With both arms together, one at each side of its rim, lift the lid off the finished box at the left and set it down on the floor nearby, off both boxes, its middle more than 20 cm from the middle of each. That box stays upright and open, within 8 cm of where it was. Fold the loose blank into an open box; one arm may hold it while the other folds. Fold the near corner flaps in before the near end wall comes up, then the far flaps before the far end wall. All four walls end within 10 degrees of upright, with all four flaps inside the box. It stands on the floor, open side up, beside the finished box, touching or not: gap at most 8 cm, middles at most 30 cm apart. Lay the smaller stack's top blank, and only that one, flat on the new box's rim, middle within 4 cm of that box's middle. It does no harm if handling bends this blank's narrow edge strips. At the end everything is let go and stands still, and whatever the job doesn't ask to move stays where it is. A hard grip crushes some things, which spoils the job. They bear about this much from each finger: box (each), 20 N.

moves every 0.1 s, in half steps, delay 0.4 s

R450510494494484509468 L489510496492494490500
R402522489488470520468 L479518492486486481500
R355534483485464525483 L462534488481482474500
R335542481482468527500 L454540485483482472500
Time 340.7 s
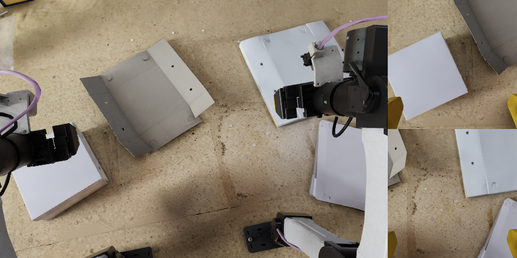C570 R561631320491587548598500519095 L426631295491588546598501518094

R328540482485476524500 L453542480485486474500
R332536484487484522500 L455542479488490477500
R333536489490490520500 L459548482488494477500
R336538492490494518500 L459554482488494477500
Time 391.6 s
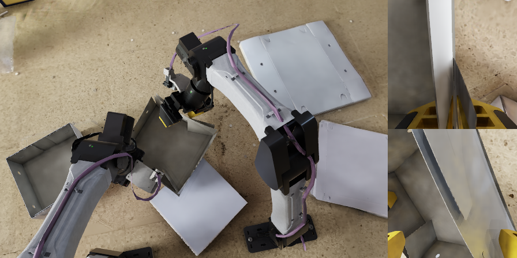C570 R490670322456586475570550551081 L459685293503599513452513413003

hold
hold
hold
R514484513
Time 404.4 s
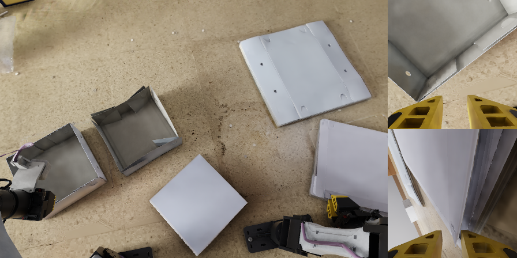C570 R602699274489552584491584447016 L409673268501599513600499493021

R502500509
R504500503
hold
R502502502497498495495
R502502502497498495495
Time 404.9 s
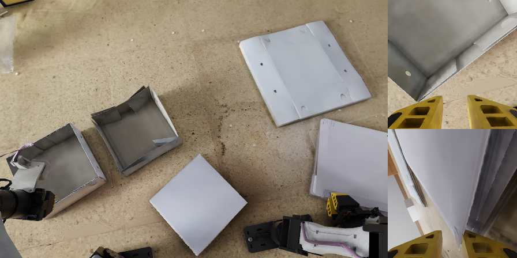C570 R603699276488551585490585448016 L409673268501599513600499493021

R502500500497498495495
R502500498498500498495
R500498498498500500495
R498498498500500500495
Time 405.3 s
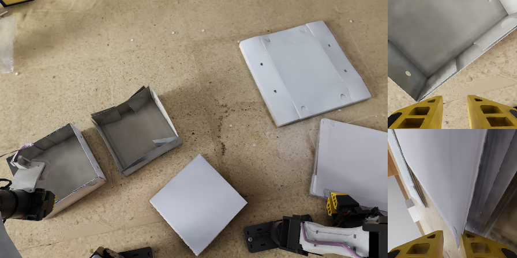C570 R603699276488552585490584447012 L409673268501599513600499493021

hold
hold
R496502497
R496502497
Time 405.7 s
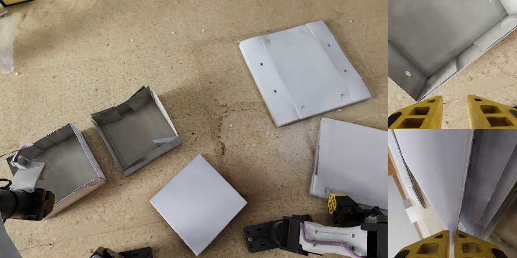C570 R603699276489552585492584447003 L409673268501599513600499493021

R496502499498498502506
R496502499
R496502499
R496502497
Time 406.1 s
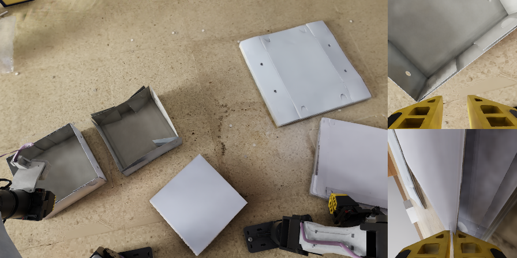C570 R603699276489552585492585447002 L409673268501599513600499493021

hold
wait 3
R500488498500500500500
R500474500
R500452498506500499500
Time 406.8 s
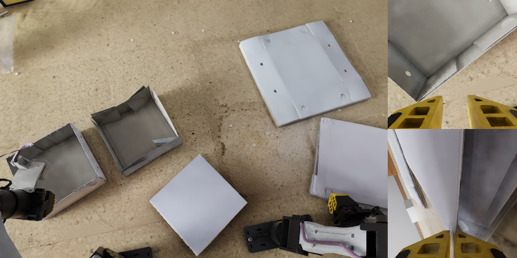C570 R603699276489552585491585447002 L409673268501599513600499493021

R502434498513500498500
R504410499516502499500
R503392496518504500500
R501374496516504499500
R499364496514504501500
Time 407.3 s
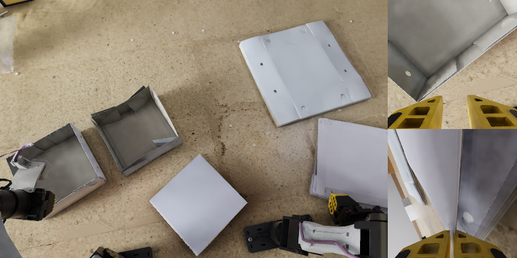C570 R602695275487553584492584446002 L409673268501599513600499493021

R496398501513504505500
R493436505513504507500
R492470509512506511500
R501482506509506506500
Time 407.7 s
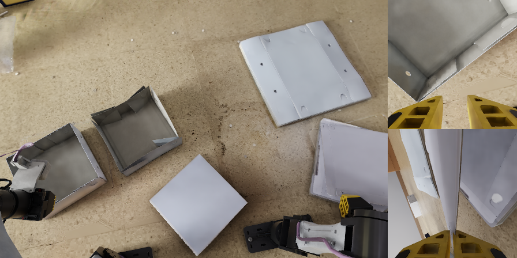C570 R603680273489551585496586448002 L409673268501599513600499493021

R505486505507506504500
R507488505508506502500
R509490504508506500500
R511490504506506499500
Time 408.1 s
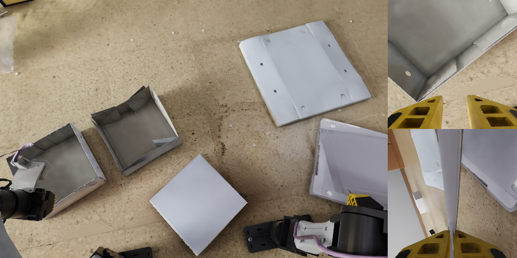C570 R601673273487549586494586450002 L409673268501599513600499493021

R509492504506506499500
R510496502
R508498502
R504500499
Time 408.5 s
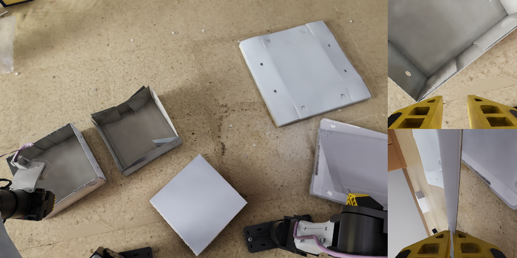C570 R601672273487547587492587451002 L409673268501599513600499493021

hold
hold
hold
hold
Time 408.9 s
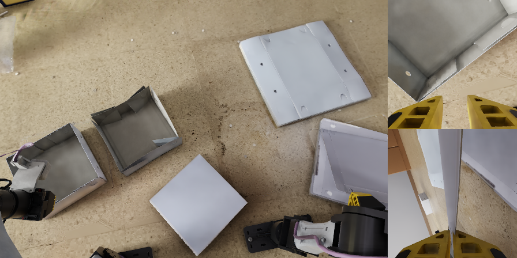C570 R602672274489545588492588454002 L409673268501599513600500493021

R507472528498504498500
R515442558500508498500
R525412591501512496500
R534396607502520498500
R544396615505526503500
R556398619507530507500
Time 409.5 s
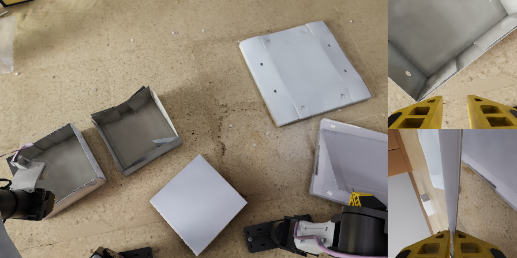C570 R603669276489546588491588453002 L409673268501599513600500493021

R563400625509534508500
R569396632507534505500
R566392640506534499500
R565388642507532495500
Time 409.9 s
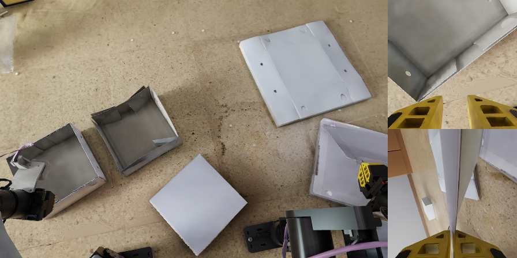C570 R604655293493547588493588452002 L409673268501599513600500493021

R539398632507530493500
R512408625507526493500
R458426610510510492500
R423434597514496491500
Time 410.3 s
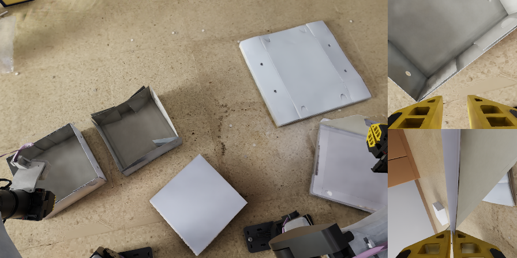C570 R607641314495547588486587453002 L409673268501599513600500493021

R401450588516488491500
R391452584518486489500
R385452585521486488500
R385452587522488490500
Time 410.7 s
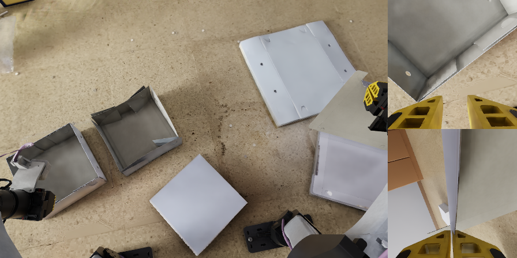C570 R597634332491548587485586451001 L409673268501599513600500493021

R383456587522490492500
R384456591524492493500
R380452588526492493500
R378446588529492496500
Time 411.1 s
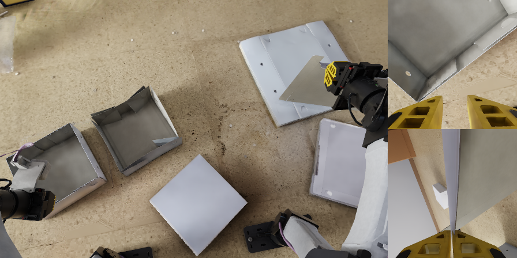C570 R573633343476548584494586449001 L409673268501599513600500493021

R375444585531494498500
R371446584531494500500
R364446579530492502500
R360446576530492502500
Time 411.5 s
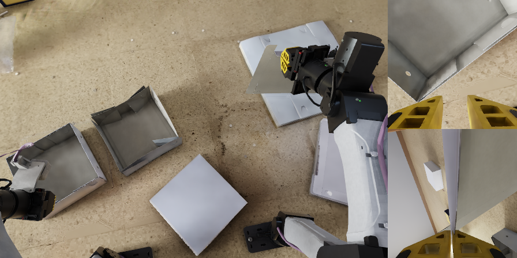C570 R549635353463549579502585448001 L409673268501599513600500493021

R358446569532492504500
R354446565531490506500
R352448556529490508500
R349450551529488510500
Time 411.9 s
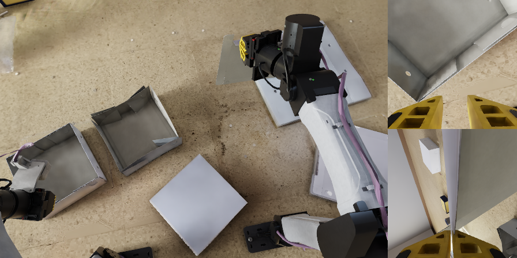C570 R525636362454548574510586450001 L409673268501599513600500493021

R343452540527488509500
R341454531526486511500
R340458515526486511500
R340460505524484513500
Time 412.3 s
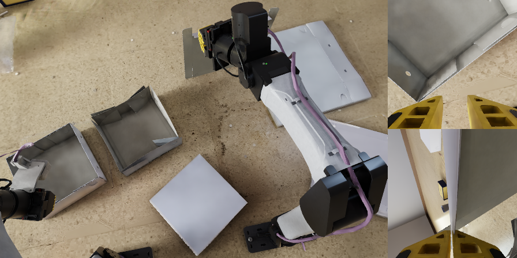C570 R496637368443546568517588455001 L409673268501599513600500493022

R344462487522488513500
R344462475522490513500
R354466454520498512500
R362468444518504512500
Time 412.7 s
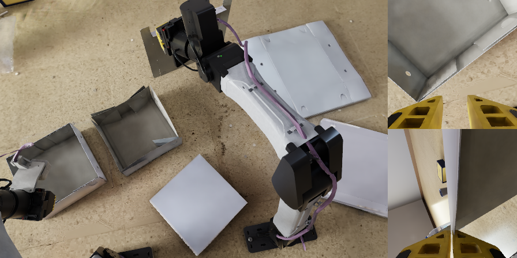C570 R473638368434544562522589460001 L409673268501599513600500493021

R384470438514512513500
R400468437514516513500
R422468440513518515500
R436466444513518515500
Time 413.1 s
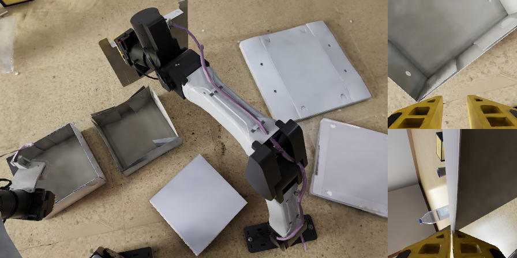C570 R448640358428542555526590465001 L409673268501599513600500493021

R446472442513518515500
R451480437511518516500
R481484431511516516500
R511480425511516516500
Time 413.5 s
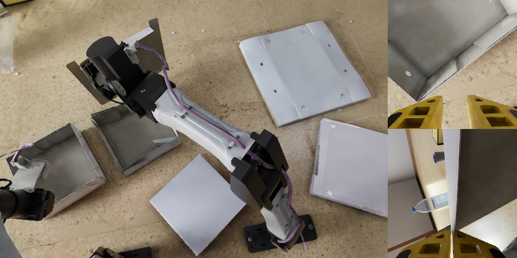C570 R433641343428542555527590466001 L409673268501599513600500493022

R544456425513516519500
R559448420511514518500
R557456422512512521500
R555460428512514523500
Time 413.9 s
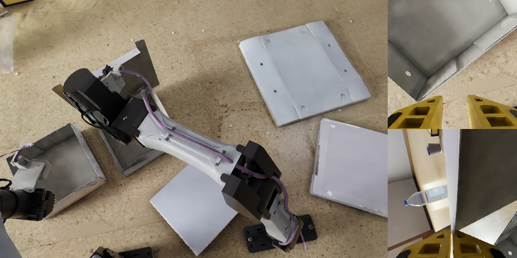C570 R428647330429543556528590467001 L409673268501599513600500493022

R553466431513514525500
R551466431513514527500
R546478436513514529500
R542486441513514529500
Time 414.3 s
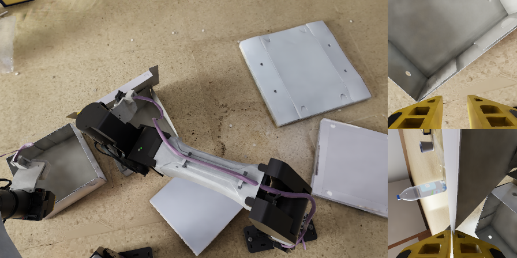C570 R438651315431546555531588465001 L409673268501599513600500493022

R539498449513514529500
R536506452513514529500
R531512459512514531500
R525516466512514531500
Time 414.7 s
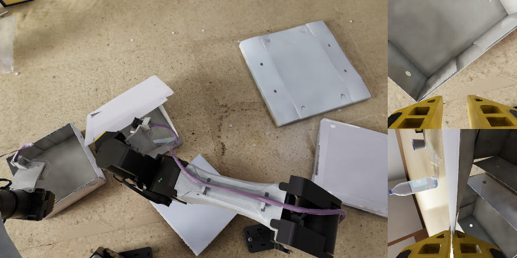C570 R446658301431546556532588466001 L409673268501599513600500493022

R517516477510514533500
R512516482510514533500
R504518491508514530500
R503524495507514526500
